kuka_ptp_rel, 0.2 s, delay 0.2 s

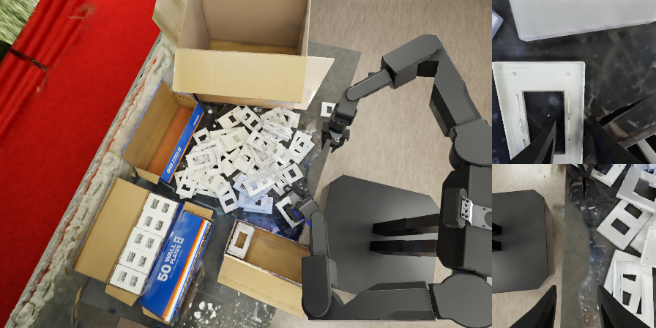R joints -64 65 87 -101 -58 44 31, 345 -225 134, 5 57 -82, 100 -10 -1, 36. L joints 60 -19 -98 92 73 37 -62, 402 14 14, 10 -11 -99, -65 -76 2, 34. Camera 554 203 1263, 7 -25 -97, -97 -25 -1

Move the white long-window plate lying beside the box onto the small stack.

R: GRIP(35.4)
L: PTP_REL {A1 0.00, A2 0.01, A3 -0.10, A4 0.07, A5 -0.40, A6 0.23, A7 0.11}
L: GRIP(6.4)
